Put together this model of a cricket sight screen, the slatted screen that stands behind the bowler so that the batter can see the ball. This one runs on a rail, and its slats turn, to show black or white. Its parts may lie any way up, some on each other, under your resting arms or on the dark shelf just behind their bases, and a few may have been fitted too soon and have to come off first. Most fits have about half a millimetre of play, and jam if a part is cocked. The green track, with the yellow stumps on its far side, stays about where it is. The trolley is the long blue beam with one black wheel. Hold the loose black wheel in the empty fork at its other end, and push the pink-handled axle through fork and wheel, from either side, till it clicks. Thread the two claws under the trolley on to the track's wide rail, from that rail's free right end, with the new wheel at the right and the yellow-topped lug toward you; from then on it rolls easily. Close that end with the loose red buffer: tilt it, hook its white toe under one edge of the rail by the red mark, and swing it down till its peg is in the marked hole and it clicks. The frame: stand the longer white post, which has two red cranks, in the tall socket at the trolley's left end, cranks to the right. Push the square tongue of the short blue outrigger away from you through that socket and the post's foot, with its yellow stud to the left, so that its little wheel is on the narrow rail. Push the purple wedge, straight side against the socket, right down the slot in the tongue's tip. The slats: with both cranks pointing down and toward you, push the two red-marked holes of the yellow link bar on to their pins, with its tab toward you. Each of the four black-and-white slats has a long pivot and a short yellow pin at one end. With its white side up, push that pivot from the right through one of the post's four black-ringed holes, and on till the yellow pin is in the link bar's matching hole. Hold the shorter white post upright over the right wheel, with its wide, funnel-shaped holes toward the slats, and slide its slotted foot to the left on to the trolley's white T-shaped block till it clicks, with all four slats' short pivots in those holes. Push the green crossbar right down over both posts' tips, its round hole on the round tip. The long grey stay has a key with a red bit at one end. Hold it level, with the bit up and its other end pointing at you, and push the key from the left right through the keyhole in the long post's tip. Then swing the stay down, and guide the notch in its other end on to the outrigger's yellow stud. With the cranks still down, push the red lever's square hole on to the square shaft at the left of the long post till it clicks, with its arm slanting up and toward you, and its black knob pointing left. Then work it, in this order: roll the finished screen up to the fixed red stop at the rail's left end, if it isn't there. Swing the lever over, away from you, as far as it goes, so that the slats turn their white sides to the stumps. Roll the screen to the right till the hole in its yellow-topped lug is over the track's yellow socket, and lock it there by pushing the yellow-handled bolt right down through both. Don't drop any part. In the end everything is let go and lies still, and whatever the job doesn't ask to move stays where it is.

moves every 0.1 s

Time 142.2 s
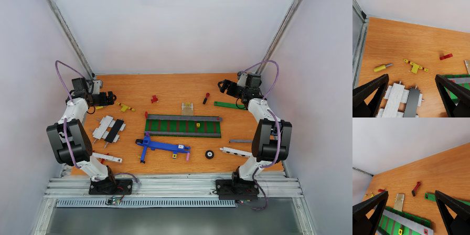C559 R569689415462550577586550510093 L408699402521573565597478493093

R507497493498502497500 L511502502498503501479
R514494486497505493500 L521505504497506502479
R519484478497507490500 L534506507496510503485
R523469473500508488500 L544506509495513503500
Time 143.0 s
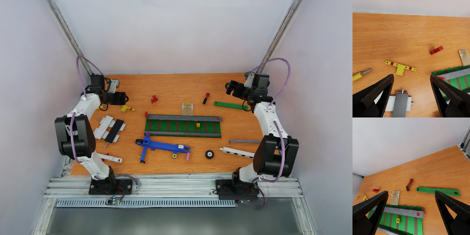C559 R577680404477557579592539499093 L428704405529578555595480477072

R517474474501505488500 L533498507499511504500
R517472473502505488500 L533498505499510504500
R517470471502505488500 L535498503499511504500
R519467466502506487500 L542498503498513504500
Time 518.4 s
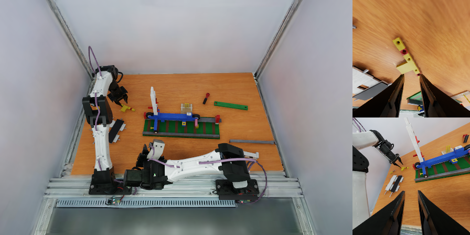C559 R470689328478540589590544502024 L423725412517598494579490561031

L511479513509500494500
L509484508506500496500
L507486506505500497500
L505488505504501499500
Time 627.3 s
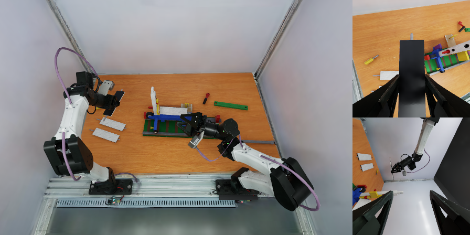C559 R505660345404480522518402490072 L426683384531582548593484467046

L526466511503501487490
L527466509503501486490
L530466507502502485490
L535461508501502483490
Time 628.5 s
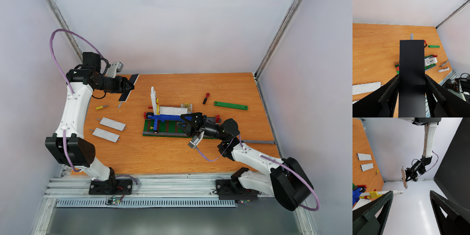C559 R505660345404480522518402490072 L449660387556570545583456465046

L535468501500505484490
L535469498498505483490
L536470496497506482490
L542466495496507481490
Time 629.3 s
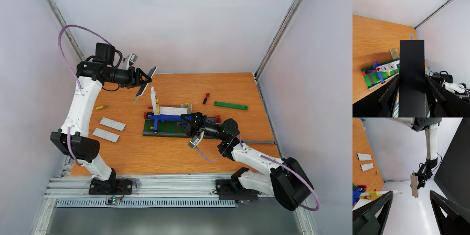C559 R505660345404480522518402490072 L472645383578555530562430465046

L544468487493511480490
L539470489495510481490
L541470487494511481490
L541471485493512481490
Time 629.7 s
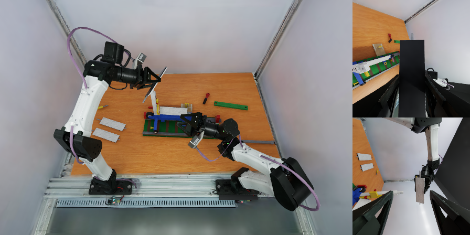C559 R505660345404480522518402490072 L482641379586548520552420469046

L536474487495512483490
L538476485494514483490
L538477483494515482490
L532478486496513484490
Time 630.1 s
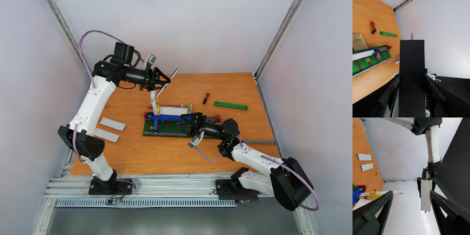C559 R505660345404480522518402490072 L494637373593538505538411474046

L532487481496514484490
L532499479494515485490
L526503483495513488490
L520504479497512488490
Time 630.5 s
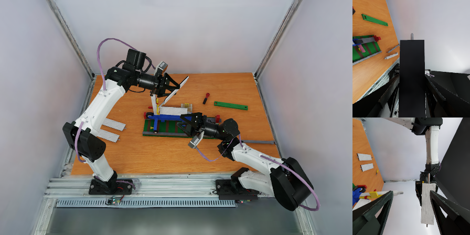C559 R505660345404480522518402490072 L503642368595531492529406482046

L513504478500511488490
L510513477499510489490
L507514477501509491490
L504508480503508491490
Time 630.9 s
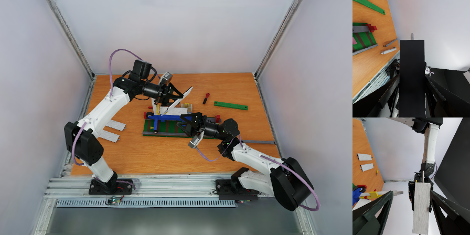C559 R505660345404480522518402490072 L506652363595527484526404489046

L500503483505506491490
L498499485506506491490
L499497486506505492490
L499495488506505492490
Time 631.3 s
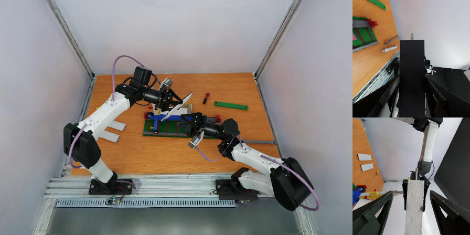C559 R505660345404480522518402490072 L506657360595526482524404489046

L499494489505505493490
L498494489505505493490
L498494490504504493490
L497496489504504494490
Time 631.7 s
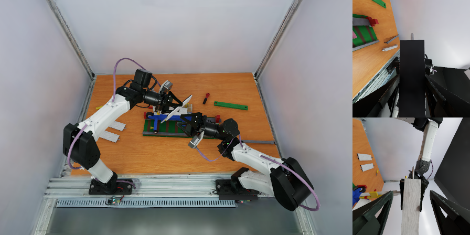C559 R505660345404480522518402490072 L506660359595526481524403490046

L497495489504504494490
L498491491505504494490
L499489492506504493490
L499488492506504493490
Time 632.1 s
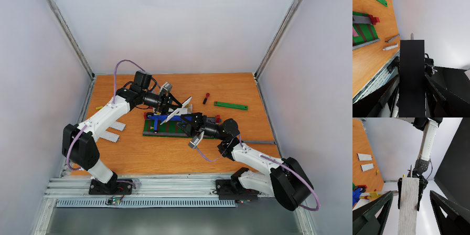C559 R505660345404480522518402490072 L505661358595526481525404491046

L499488492506504493490
L499488492505504493490
L499487493505504493490
L499488494504504494490
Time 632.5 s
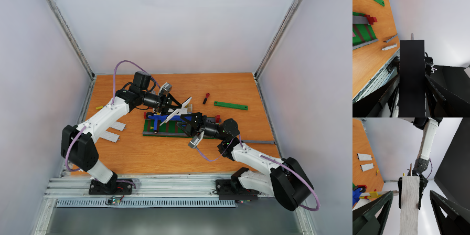C559 R505660345404480522518402490072 L505660357595524481522403489046

L500491496504503496490
L500496498502502498490
hold
hold
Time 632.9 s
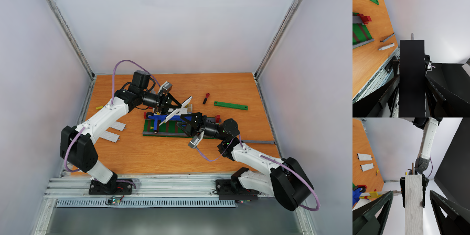C559 R505660345404480522518402490072 L505658356595521478518403486046

hold
L500501502
L500501502
hold
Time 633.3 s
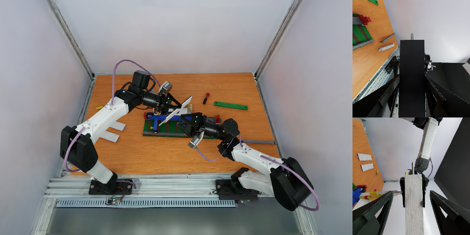C559 R505660345404480522518402490072 L505658356595521478518403485046

L500501502
hold
hold
hold
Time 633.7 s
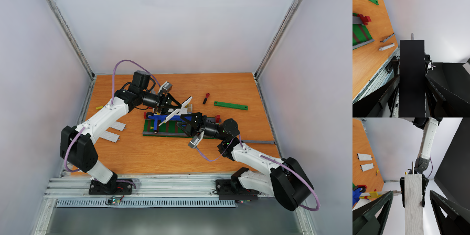C559 R505660345404480522518402490072 L505658356595521478518403485046

L501501502
L501500502
L501500502
R495497503501501500500 L501500502
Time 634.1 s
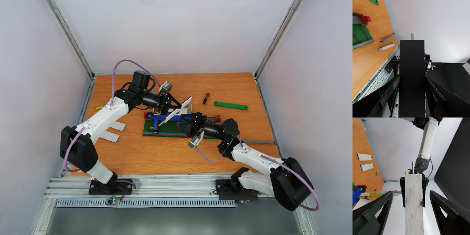C559 R505660345404480522518402490072 L505657356595521478518403485046

R491495506501502499500 L501501502
R488493508 L501502502
R486493508 L500502501
R487496507
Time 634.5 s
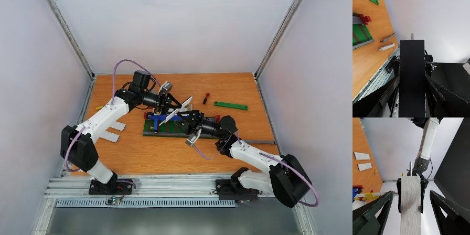C559 R501657347404481522517402488072 L505658356595521478518403485046

R487498506
R488499505
R489498504
R491498504
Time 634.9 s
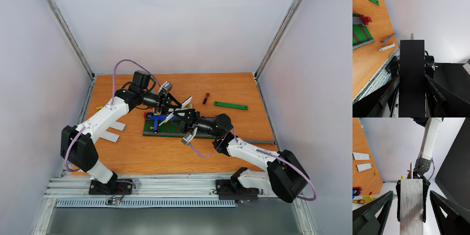C559 R498657348404482522516402489072 L505658356595521478518403485046

R491497504
R491497503
R491497503
R494498502
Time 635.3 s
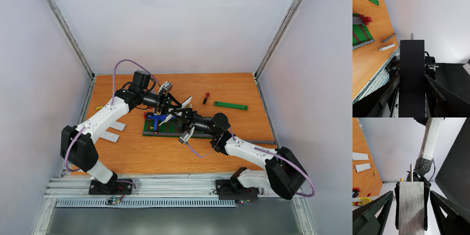C559 R495657349404482522516402489072 L505658356595521479518403485046

R496498502
R498498501
R499498501
hold
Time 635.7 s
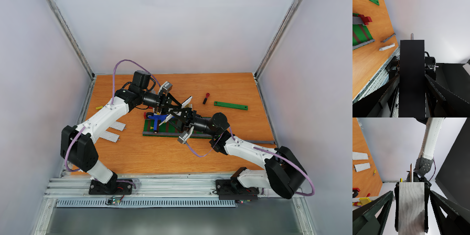C559 R495657349404482523516402489072 L505658356595521479519403485046

hold
R499499500501500501463
R499499500501500501463
R500499500501500501475
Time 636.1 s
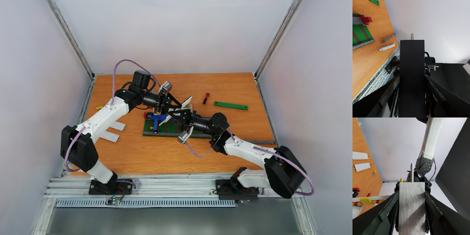C559 R495657349404482523516402489046 L505658356595521479519403485046

R500498499501500501490
R500498499501500501490
R500498499501500501490
R500498499
hold
hold
R500498499
hold
hold
R500498499
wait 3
L501500500500500500516
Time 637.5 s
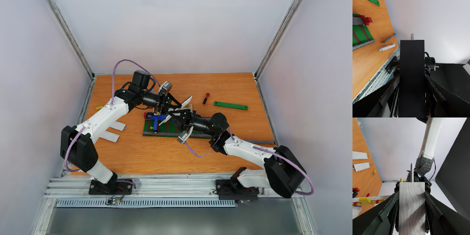C559 R494657349405481523517402489045 L505658357595522479519403485046

L501500500500500500516
L501500500500500500514
R501504502
R501506503498500498490
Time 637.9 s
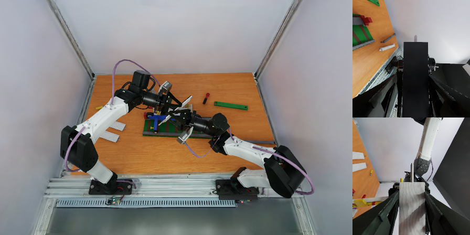C559 R494655348405478522519403486045 L505658357595521479519403486060

R501506503498500498490
R501506503498500498490
R500506501498500498490
R500506501498500498490 L492501500
R500505501 L484501501499501500500
R500503501 L479500502
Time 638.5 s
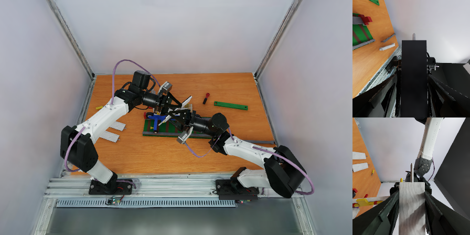C559 R494656349405480523518402488045 L504658356595522478519403485060

R500502500 L477497502
L478493503
L480490503
R501498499 L481492502499501500500
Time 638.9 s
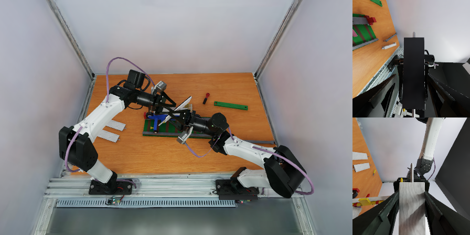C559 R494657349404481523517402489045 L498657357595522479519403485060

L481495502
R501498499 L483492508498500502500
R501498499 L483488513500500503500
L480483523505497505500
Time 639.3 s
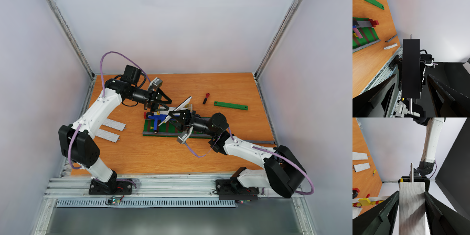C559 R494657349404481523517402489045 L494654360595525480521404482060

R501498499 L475482528510495508500
L468495528512492513500
L464506527514491518500
L462522522512490522500
